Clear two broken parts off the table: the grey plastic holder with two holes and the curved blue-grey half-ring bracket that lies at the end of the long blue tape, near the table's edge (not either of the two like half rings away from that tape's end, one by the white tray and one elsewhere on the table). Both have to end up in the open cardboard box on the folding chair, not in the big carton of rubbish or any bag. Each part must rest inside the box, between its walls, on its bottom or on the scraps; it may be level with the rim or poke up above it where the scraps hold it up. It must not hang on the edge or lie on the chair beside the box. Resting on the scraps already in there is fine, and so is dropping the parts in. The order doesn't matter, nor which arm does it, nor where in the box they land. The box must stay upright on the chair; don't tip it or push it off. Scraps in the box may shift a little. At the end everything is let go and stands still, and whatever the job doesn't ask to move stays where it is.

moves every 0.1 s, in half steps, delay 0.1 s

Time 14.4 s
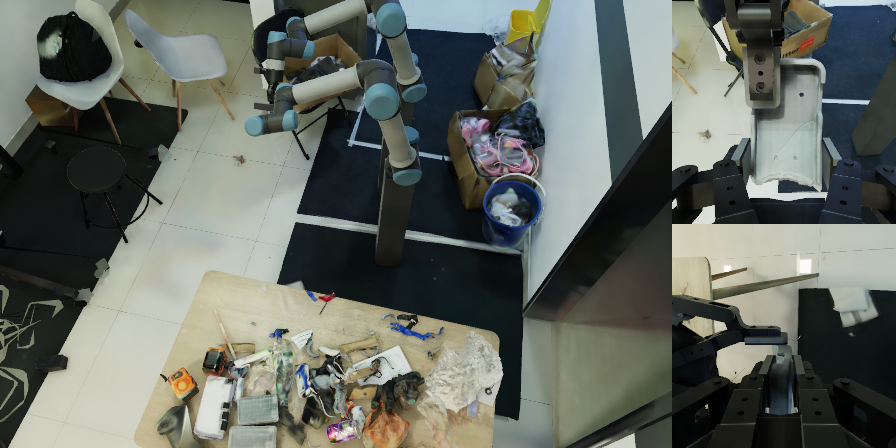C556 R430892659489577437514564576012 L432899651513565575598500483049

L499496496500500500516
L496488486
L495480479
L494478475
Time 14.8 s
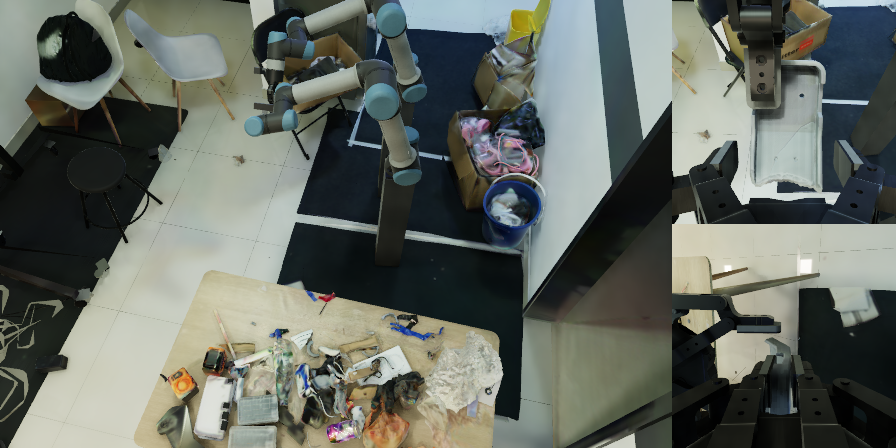C556 R430891659489577437514564575012 L432898649514564575598499483068

R503480518 L494470473
R505460534 L494460471
R507424549 L494446475500500502460
R508404553 L497440482500500502460
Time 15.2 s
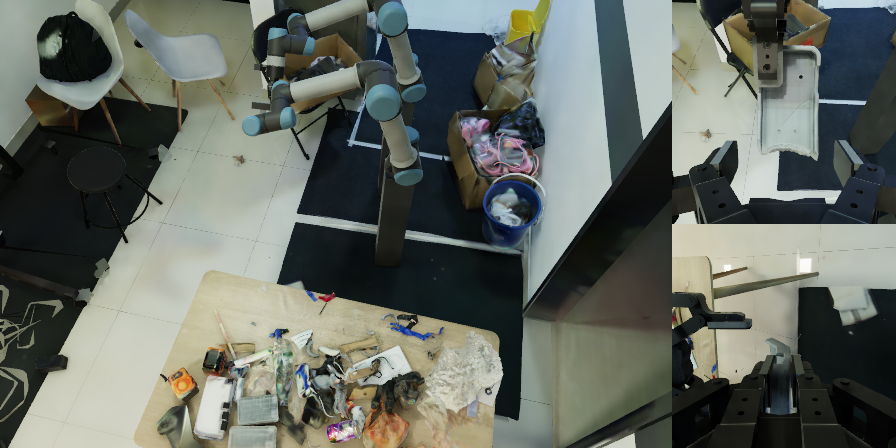C556 R431887662489577437514564575012 L431893646514564575598499483068

R506426538 L499456490500500502460
R501466518 L499476494500500502474
R498494502 L499492496498500502490
R498494502 L499494496
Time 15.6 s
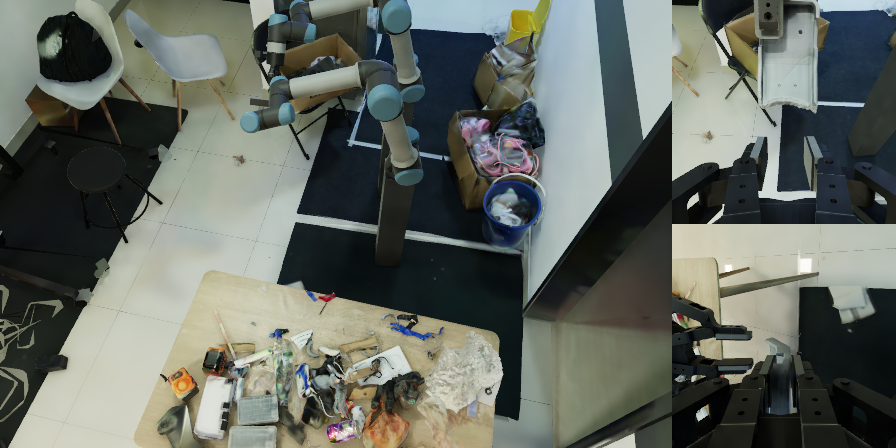C556 R432877668489577437514564575012 L431887644514564576598499482027

R498496502 L499494496
R498496502 L500492498
R498496502 L500494498
R498496502 L500496500
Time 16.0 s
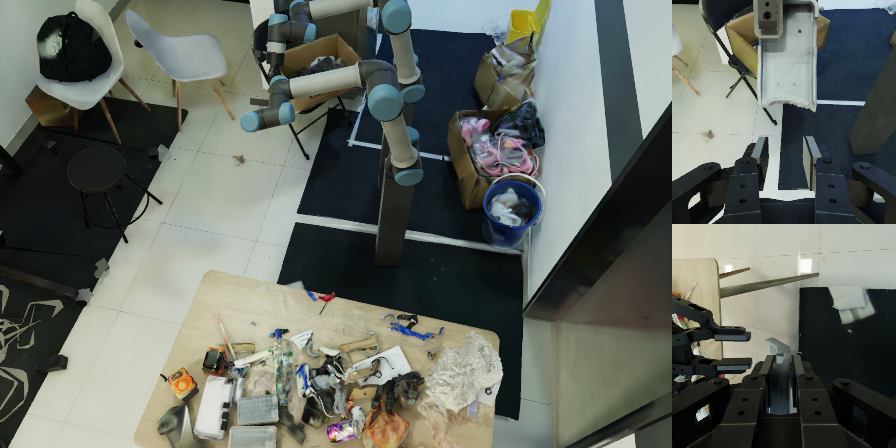C556 R432877668489577437514564575012 L431887644513565575598500483026

hold
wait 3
R490508514
R459530553505506503490
R416566612509514507490
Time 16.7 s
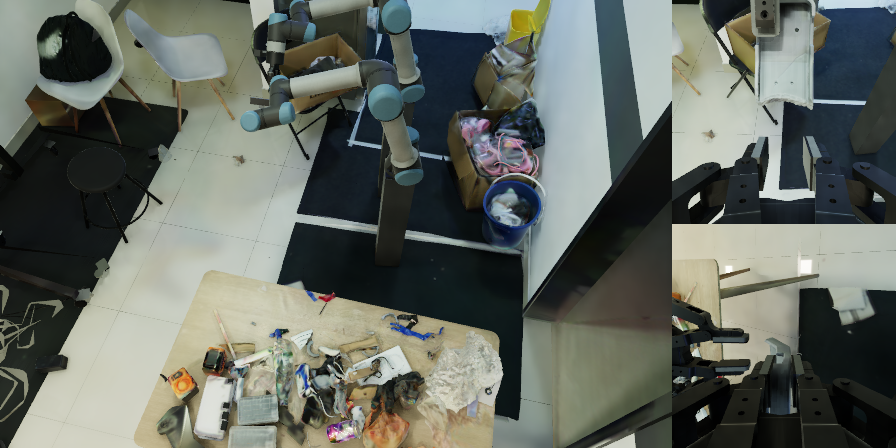C556 R430877670488577437514564576012 L431886644513565575598500483026

R379604680516522510490
R361640745520526511490
R409602675515518508490
R415618715519522507490
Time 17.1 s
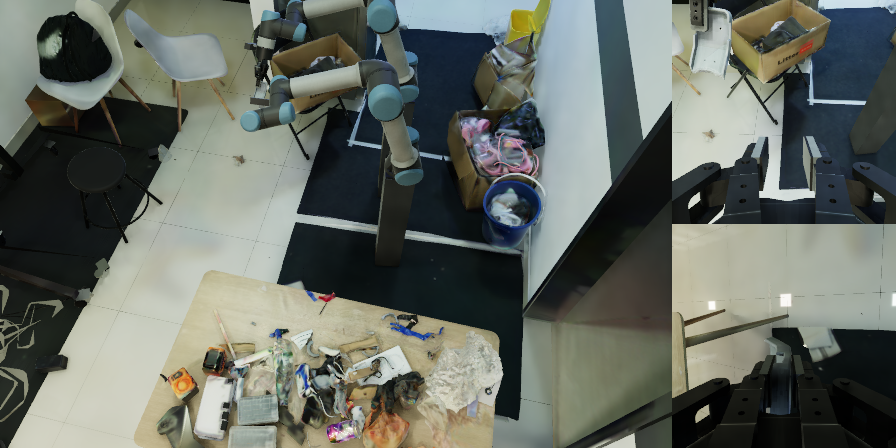C556 R410894702475581447519558579012 L431886644513565575598500483026

R420644781523528507490
R436628748521524505490
R465636770523526503490
R496660824526530500490
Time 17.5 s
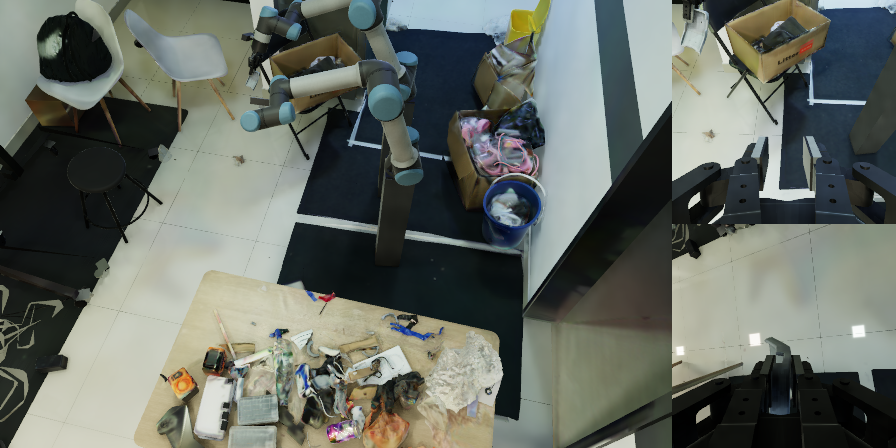C556 R396915745464585462529549583012 L431886644513565575598500483026

R500642787522526501490
R540640785524526496490
R584656817527530494490
R578638778523528494490
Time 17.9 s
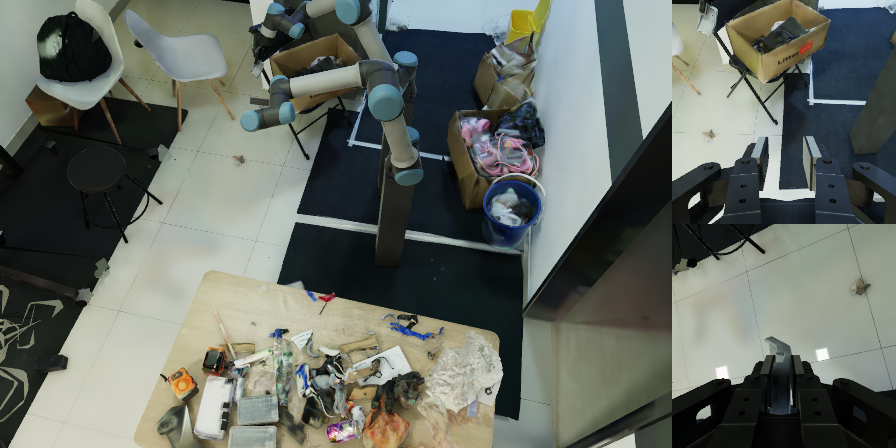C556 R399939799459590483543535583012 L431886644513565575598500483026

R610630753521526493490
R650640761523530489490
R639624728519526489490
R650610690516524487490
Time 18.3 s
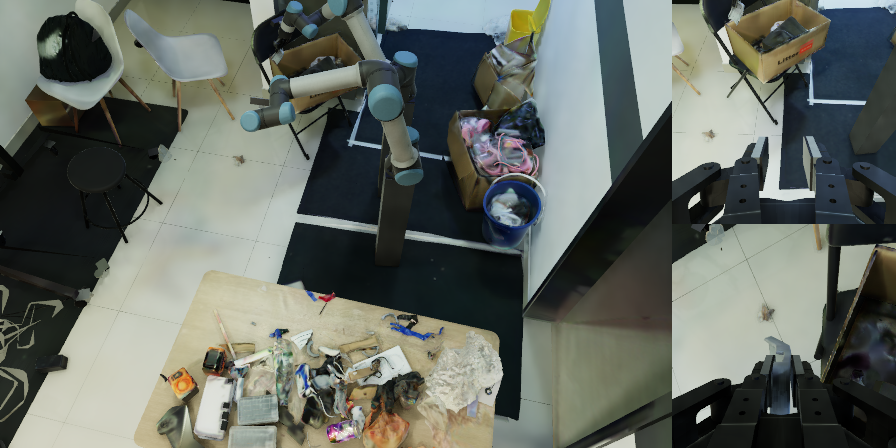C556 R424967858463593508562518576012 L431886644513565575598500483026

R670610679516522487490
R652598653514520488490
R640580615510518488490
R636574597508518489490
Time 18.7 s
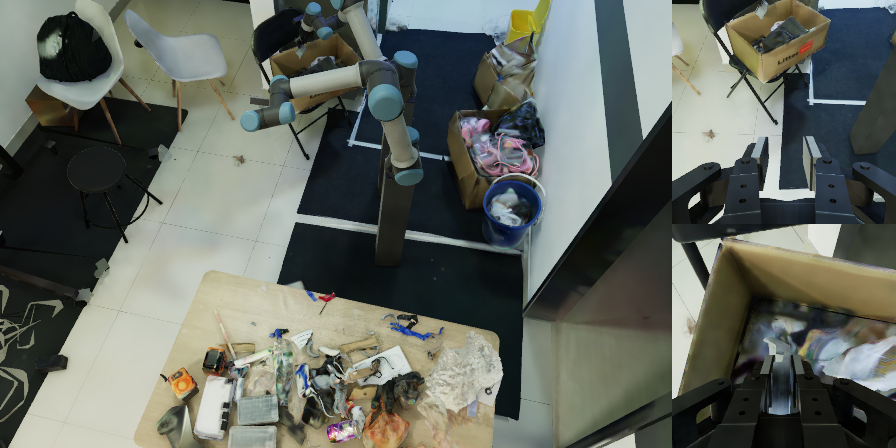C556 R447980883470593520571508570012 L431886644513565575598500483026

R657582606508520487490
R599554556505510491490
R545530520501504496490
R514516500
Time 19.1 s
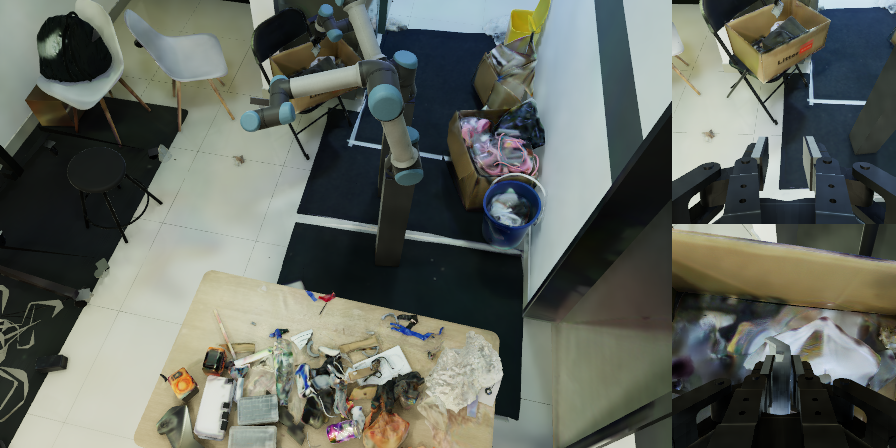C556 R468990898477594527577500564012 L431886644513565575598500483026

R503512493
R503510493
R503510493
R503510493
R501508496
